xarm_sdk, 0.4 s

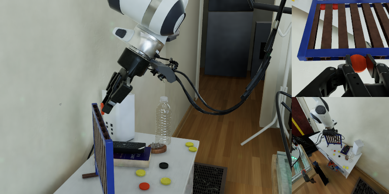R 516 -107 269, 44 33 -84, -59 81 1, 30. Camera 164 537 524, 33 -89 -30, -94 -35 0
arm.set_servo_cartesian([515.8, -106.5, 269.4, 179.6, 33.3, -144.2])
arm.set_gripper_position(294)

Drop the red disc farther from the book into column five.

arm.set_servo_cartesian([526.4, -105.5, 277.2, 180.2, 34.9, -142.5])
arm.set_gripper_position(2)
